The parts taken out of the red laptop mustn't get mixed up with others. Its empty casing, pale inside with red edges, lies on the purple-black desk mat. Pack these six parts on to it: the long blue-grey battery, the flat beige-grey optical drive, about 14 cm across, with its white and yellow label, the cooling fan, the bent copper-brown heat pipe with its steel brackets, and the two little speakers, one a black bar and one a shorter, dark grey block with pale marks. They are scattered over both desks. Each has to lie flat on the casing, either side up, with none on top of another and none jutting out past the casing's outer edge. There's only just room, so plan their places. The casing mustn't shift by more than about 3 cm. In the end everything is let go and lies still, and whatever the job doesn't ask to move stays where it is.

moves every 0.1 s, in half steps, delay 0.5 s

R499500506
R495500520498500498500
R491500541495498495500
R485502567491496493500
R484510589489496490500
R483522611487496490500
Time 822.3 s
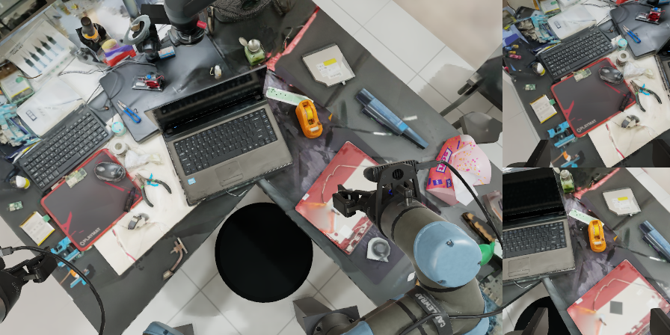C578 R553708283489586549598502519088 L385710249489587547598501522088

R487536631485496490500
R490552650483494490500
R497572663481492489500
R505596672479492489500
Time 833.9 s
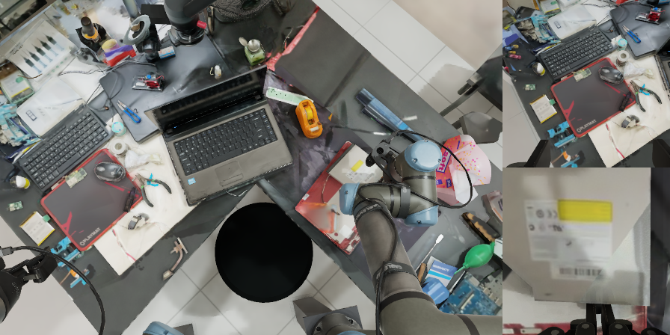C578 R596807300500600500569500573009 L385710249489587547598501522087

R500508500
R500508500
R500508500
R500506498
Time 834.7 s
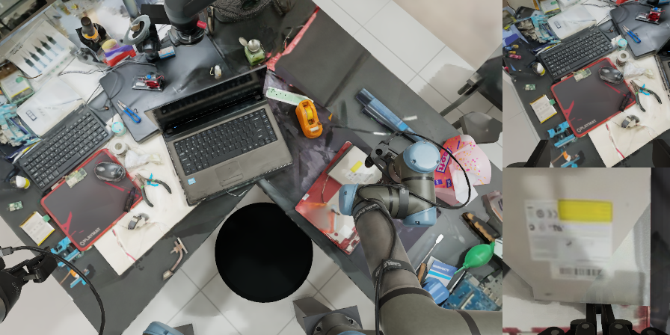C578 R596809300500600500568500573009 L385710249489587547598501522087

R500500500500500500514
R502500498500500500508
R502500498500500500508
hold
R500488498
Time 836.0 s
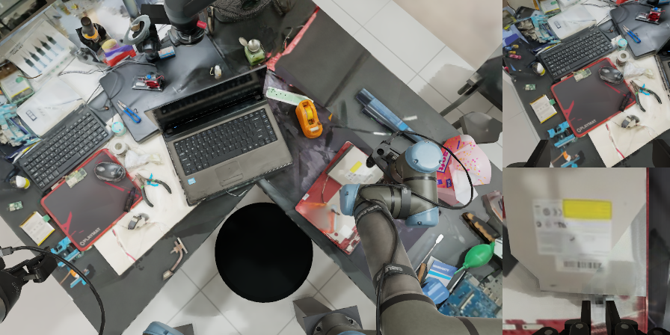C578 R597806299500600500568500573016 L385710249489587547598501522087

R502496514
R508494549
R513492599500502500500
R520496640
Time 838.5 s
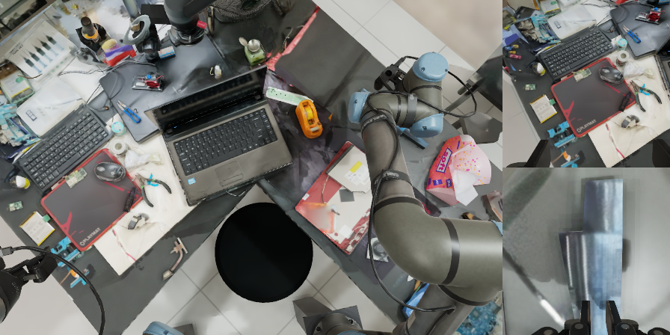C578 R606804354500600500571500570023 L385710249489587547598501522087

R500512498
R500512498
R498510500
R498510498
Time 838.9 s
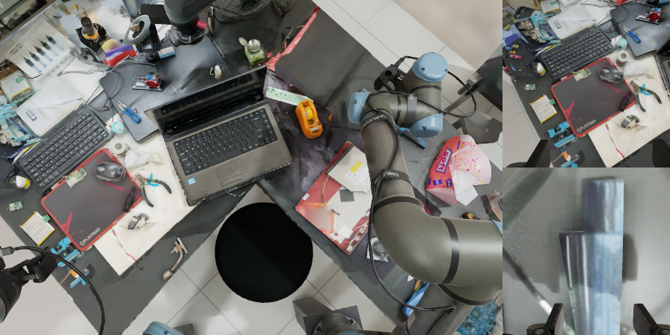C578 R606805354500600500571500571066 L385710249489587547598501522087

R498508498
R500508498
R500506500
R500506500
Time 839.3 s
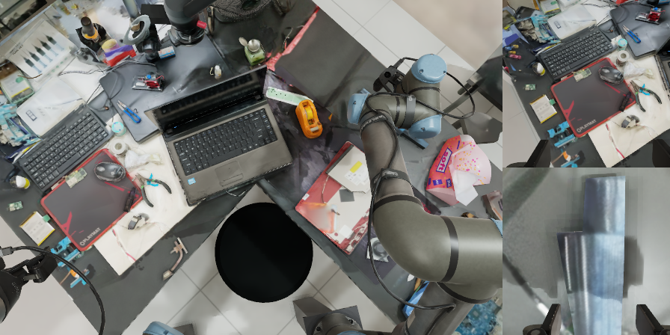C578 R606807354500600500571500571068 L385710249489587547598501522087

R500506500
R498506500
R498508500
R498508498
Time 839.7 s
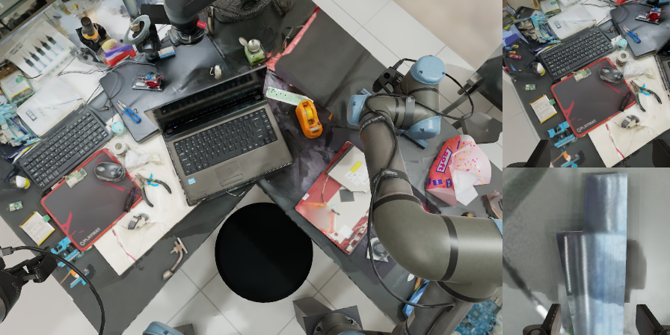C578 R606808353500600500571500571068 L385710249489587547598501522087

R500508500
R498506498
R500506500
hold
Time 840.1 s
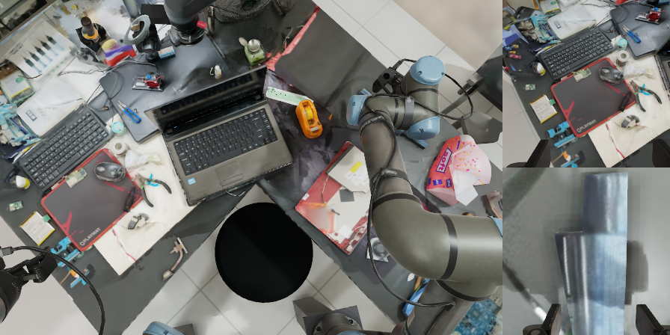C578 R606809354500600500571500571068 L385710249489587547598501522087

hold
hold
hold
R500500500500500500460
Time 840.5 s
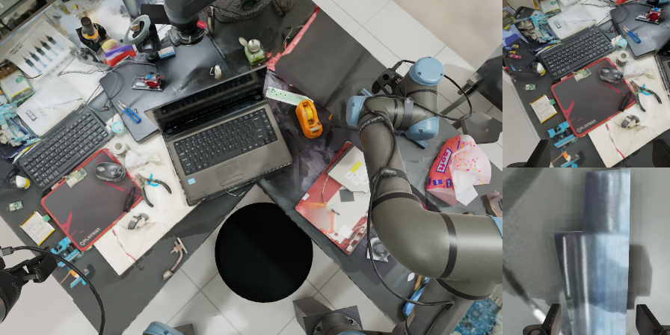C578 R606810353500600500571500571068 L385710249489587547598501522087

R500500500500500500460
R500500500500500500460
R500500500500500500460
R498500500500500500460
R500500500500500500460
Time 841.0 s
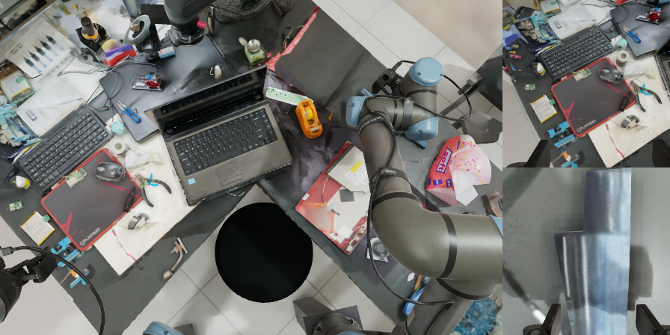C578 R606811353500600500571500571068 L385710249489587547598501522087

R500500500500500500460
hold
hold
hold
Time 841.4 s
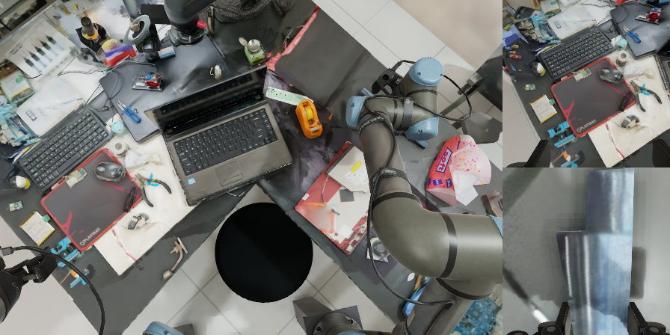C578 R606811353500600500571500571051 L385710249489587547598501522087

hold
R500488500
R500476500
R500464500
R500460502
R500460502
R500472502
R500484502
R500494502
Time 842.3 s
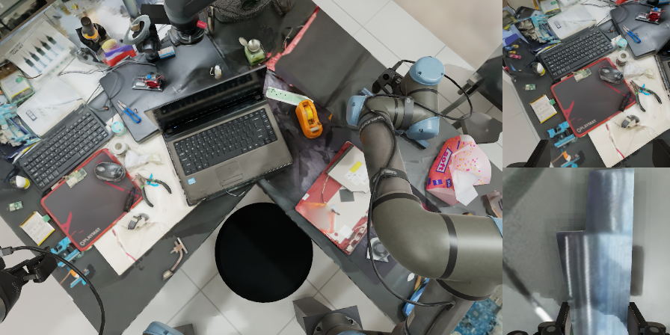C578 R606809353500600499571501571051 L385710249489587547598501522087

R500494502
R500496502
hold
hold
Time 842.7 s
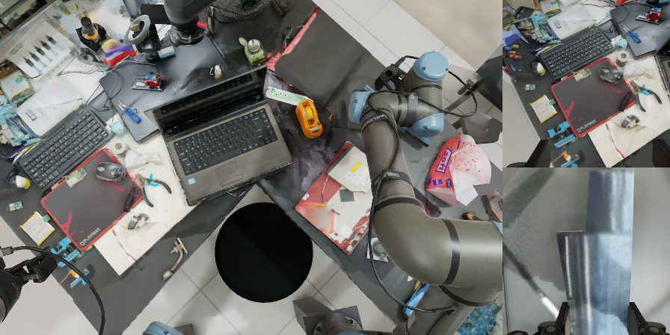C578 R606804353500600499571501571051 L385710249489587547598501522087

hold
R499498496500498500490
R492496487500492500490
R484492472500482500490
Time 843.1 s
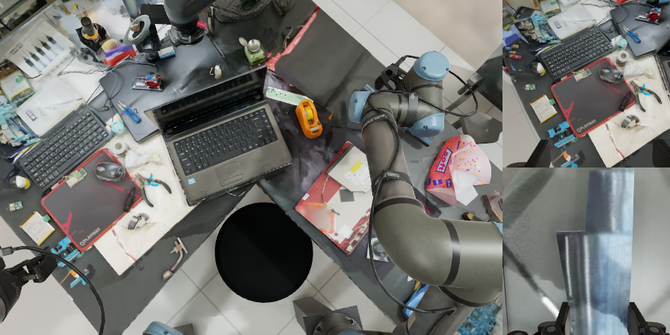C578 R606803353500600500571500571051 L385710249489587547598501522087

R476488454500470500490
R472486440500460500490
R466484425500452500490
R463484414500446500490
R461486402500442500490
R460490392502438500490
R459494382502434500490
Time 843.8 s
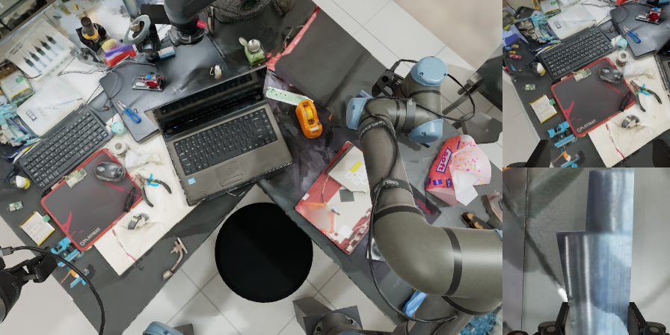C578 R603801348500600500561500579051 L385710249489587547598501522087

R462496376500432500490
R466502374500432500490
R470508373500432500490
R474512374500434500490
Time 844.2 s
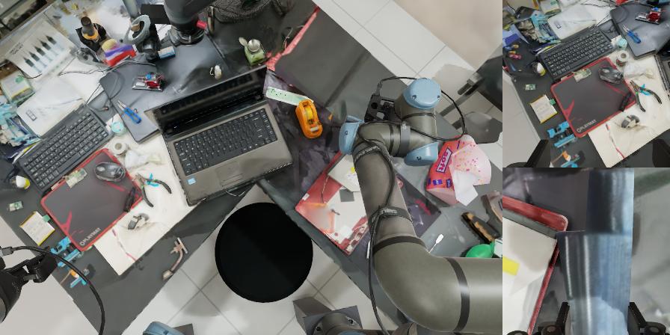C578 R596798332500600500531500595051 L385710249489587547598501522087

R478516378500438500490
R483518387500442498490
R485520397500448498490
R490520410498454498490
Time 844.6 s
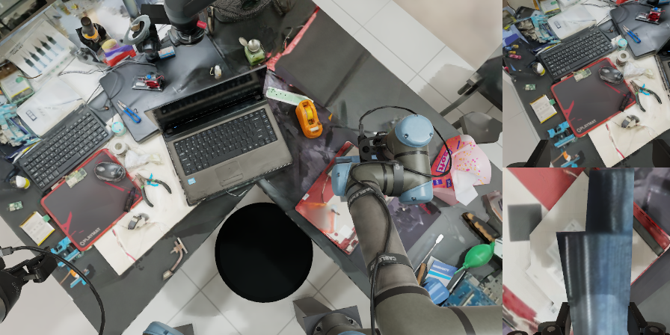C578 R589798310499600500489500599051 L385710249489587547598501522087

R494518427498464500490
R495516445500472500490
R497510465500482500490
R498506484500492500490
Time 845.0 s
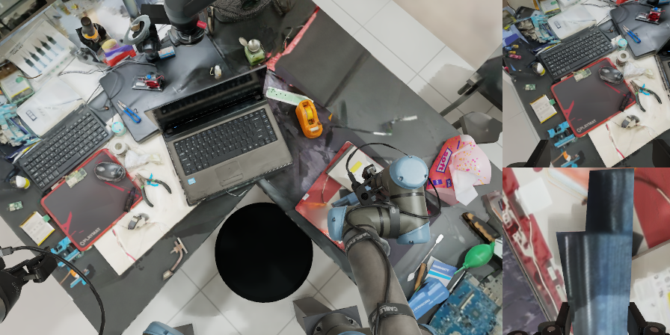C578 R585800289500600500453500588051 L385710249489587547598501522087

R501502496
R501504496
R501504496
R501504496
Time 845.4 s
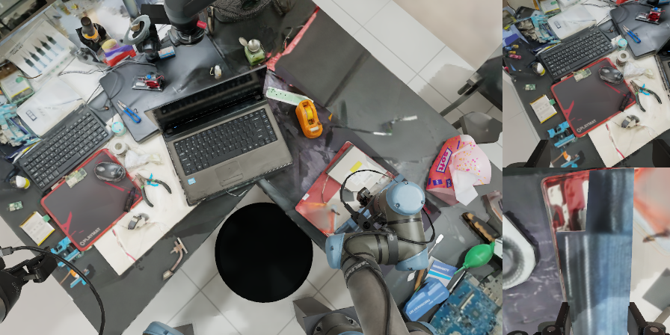C578 R584803276500600500435500576051 L385710249489587547598501522087

R500502500
R500500500
R500504500
R500508500
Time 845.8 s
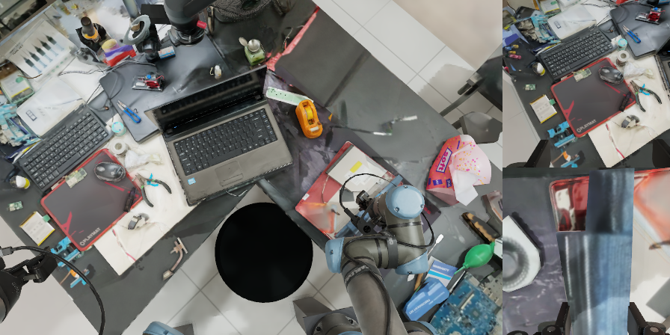C578 R584803275500600500433500574051 L385710249489587547598501522087

R500510500
R500510498
R500508498
R500508498
R500508500
R500508500
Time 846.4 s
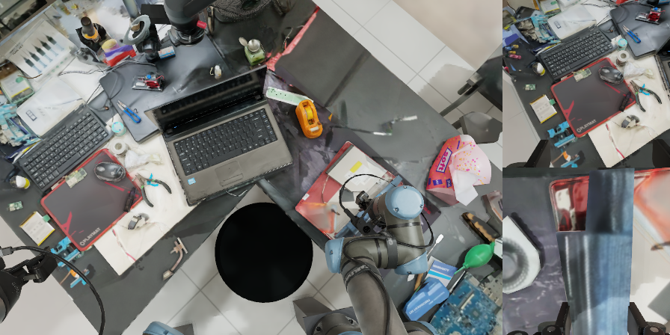C578 R584804275500600500433500574051 L385710249489587547598501522087

R500508500
R500506498
R500506498
R500506498
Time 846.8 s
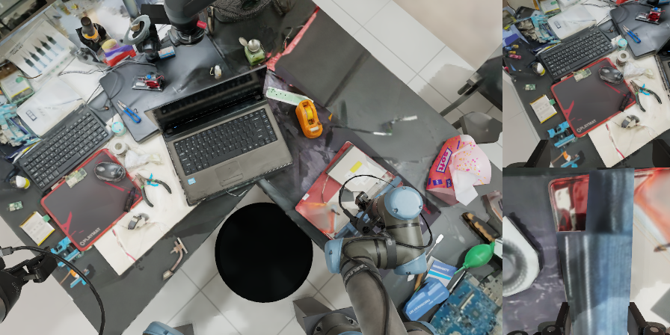C578 R584805275500600500433500574051 L385710249489587547598501522087

R500506500
R500506500
R498506500
R498506500
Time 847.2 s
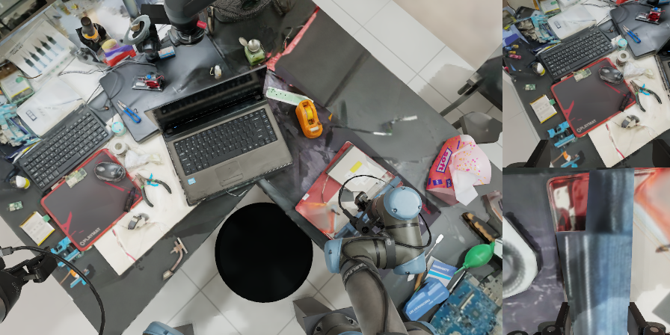C578 R584807275500600500433500574051 L385710249489587547598501522087

R498506500
R500504500
hold
hold
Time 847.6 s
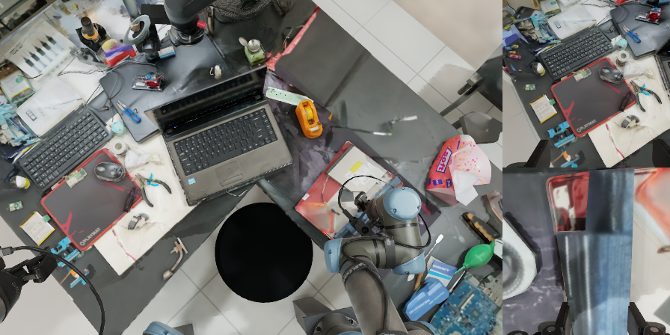C578 R584808275500600500433500574051 L385710249489587547598501522087

hold
R500500498500500500514
R500500498500500500509
R500500500500500500509
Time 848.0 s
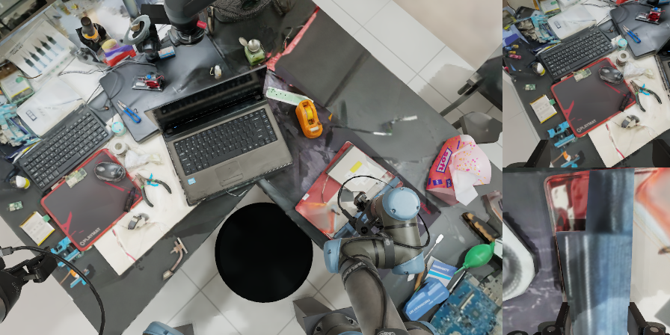C578 R584808275500600500433500574051 L385710249489587547598501522087

R500498500500500500506
R500486500
R500476500
R500466502
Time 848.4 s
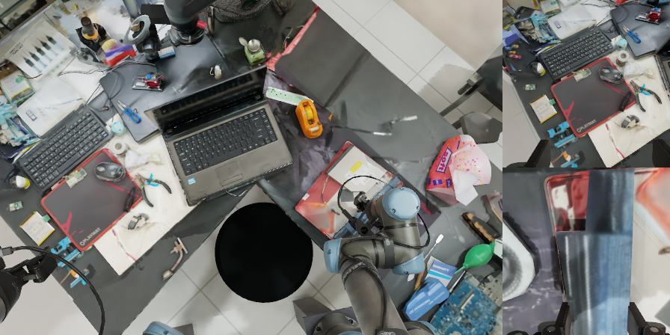C578 R584808275500600500433500574053 L385710249489587547598501522087

R500466502
R500466502
R500480500
R500490500
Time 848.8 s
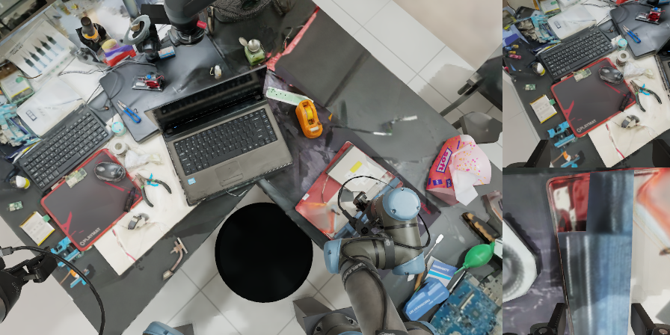C578 R584807274500600500433500574060 L385710249489587547598501522087

hold
hold
R503500496500498500500
R506500487500490500500
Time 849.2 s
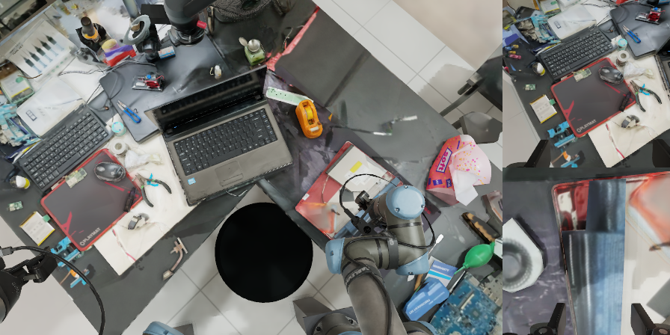C578 R584802275500600500433500574060 L385710249489587547598501522087

R512502471500478500500
R518502456500466500500
R523504445500458500500
R524506439500452500500
R523510434500450500500
R521510434500450500500
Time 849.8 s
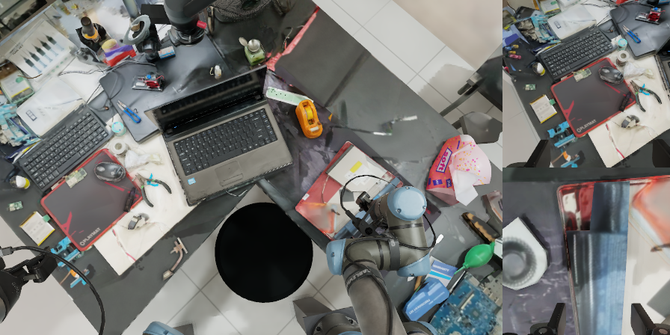C578 R584801273500600500430500572060 L385710249489587547598501522087

R518510438500452500500
R515510448500458500500
R511510459500468500500
R508506473500480500500
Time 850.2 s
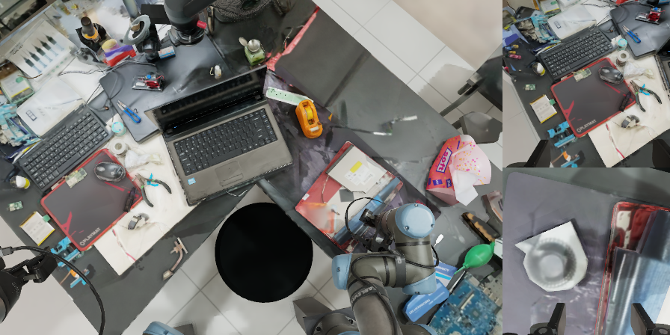C578 R588802264500600500414500551060 L385710249489587547598501522087

R504502486500492500500
R501502496
hold
hold
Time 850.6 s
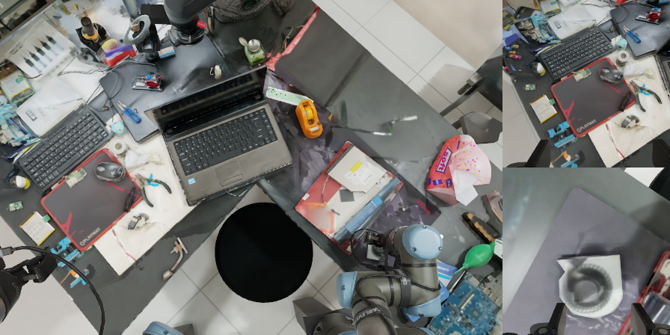C578 R591804253500600500403500524060 L385710249489587547598501522087

hold
hold
R500508498500500500522
R500512498500498500522
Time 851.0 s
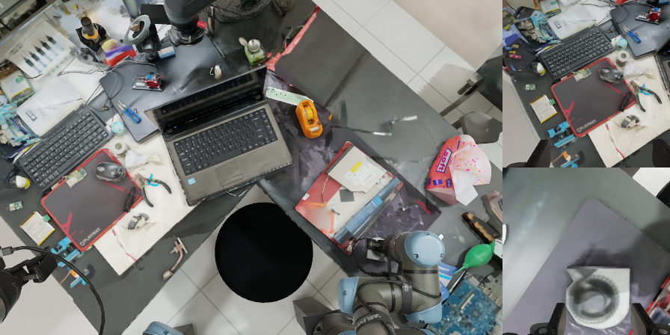C578 R592804251500600500402500518060 L385710249489587547598501522087

R498516498500498500521
R498514498500498500509
R498514498
R500514498
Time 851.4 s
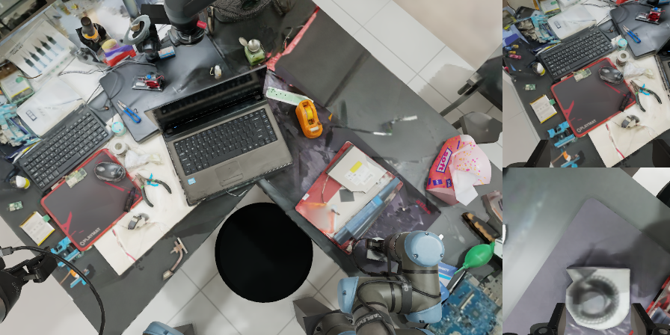C578 R592804251500600500402500518060 L385710249489587547598501522087

R498512498
R498508498
R500506500
R500508500
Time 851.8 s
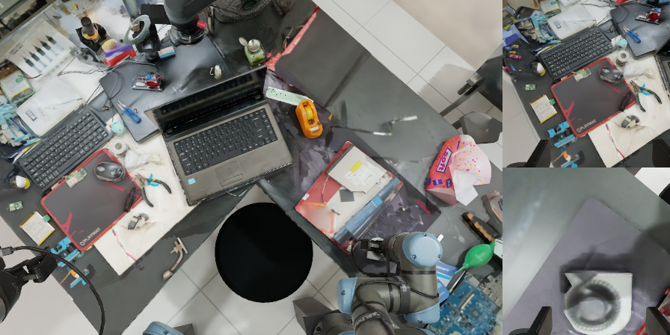C578 R592807250500600500402500517082 L385710249489587547598501522087

R500510500
R500508500
R500506500
R500506500
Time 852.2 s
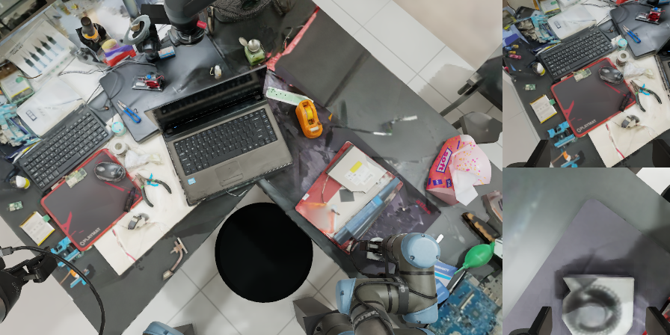C578 R592809250500600500402500517082 L385710249489587547598501522087

R500506500
R500506500
R500506500
R500506500
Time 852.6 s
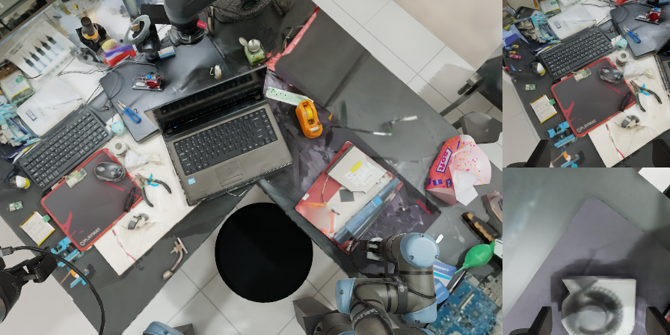C578 R592810250500600500402500517082 L385710249489587547598501522087

R500506500
R500506500
R500506500
R500506500
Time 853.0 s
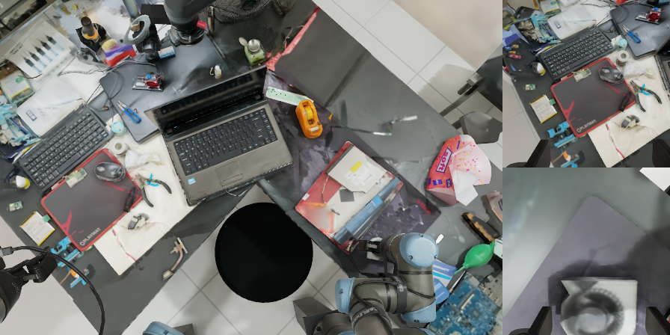C578 R592811250500600500402500517082 L385710249489587547598501522087

hold
hold
hold
hold
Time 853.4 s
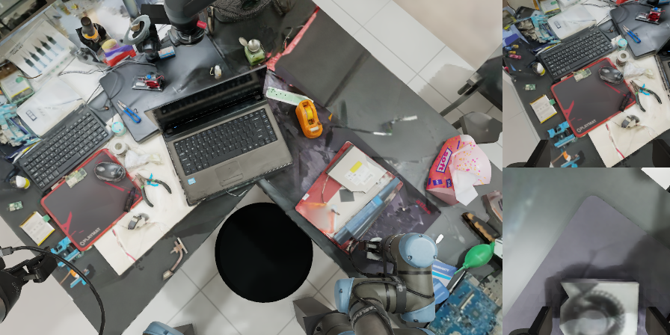C578 R592812250500600500402500517082 L385710249489587547598501522087

hold
R500500500500500500460
R500500500500500500460
R500500500500500500460
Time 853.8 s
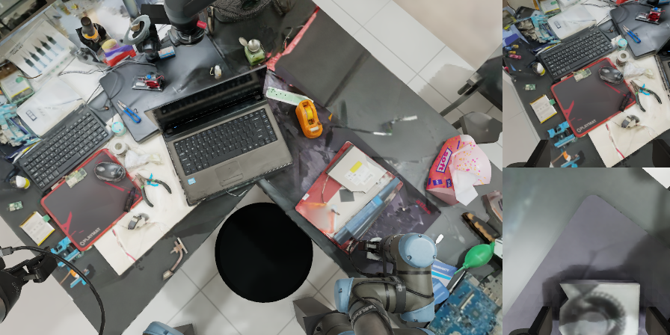C578 R592813250500600500402500517082 L385710249489587547598501522087

R500500500500500500460
R500500500500500500460
R500500500500500500460
hold
hold
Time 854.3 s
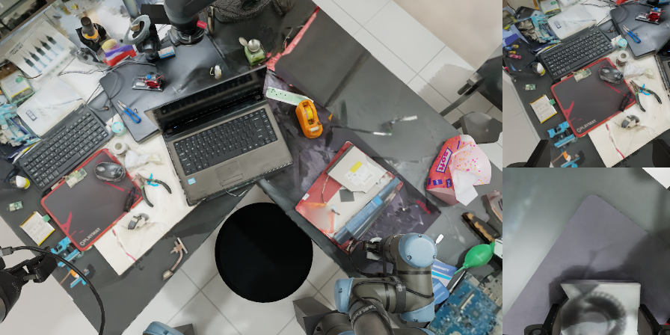C578 R592813250500600500402500517067 L385710249489587547598501522087

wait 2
R500488500
R500476500
R500466502
R500466502
R500466502
R500476502
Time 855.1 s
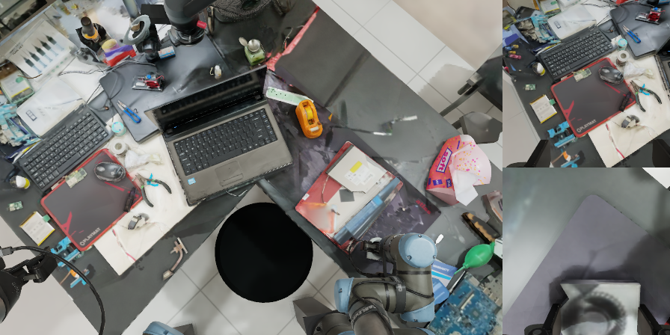C578 R592813250500600500402500517067 L385710249489587547598501522087

R500488502
hold
hold
hold
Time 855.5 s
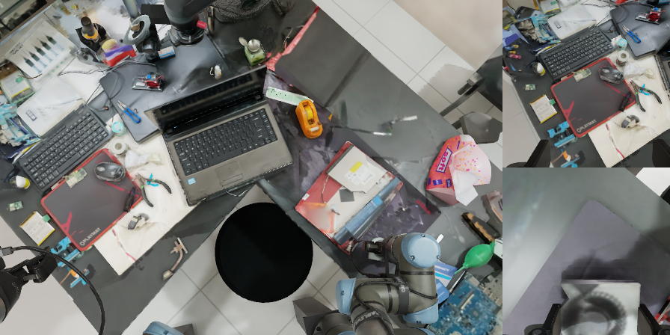C578 R592807250500600500402500517067 L385710249489587547598501522087

R491494525
R459486581
R416482650
R374486687500502500490
R362498677
R389504622
